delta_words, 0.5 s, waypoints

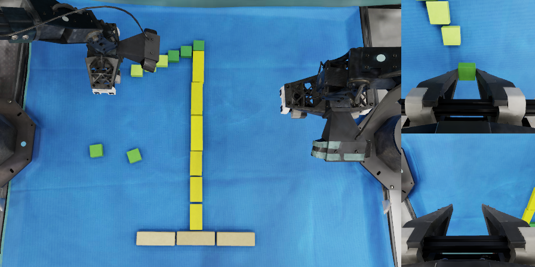R 229 636 198, 1 100 0, -100 1 1, 47. L -192 756 325, -2 100 -1, -1 -1 -100, 26. Camera 801, 2 97 23, 100 -2 0

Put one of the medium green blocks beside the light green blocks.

R right 0 open 1 L right 15 down 15 away 9 tipaway 1 tipright 1 close 13
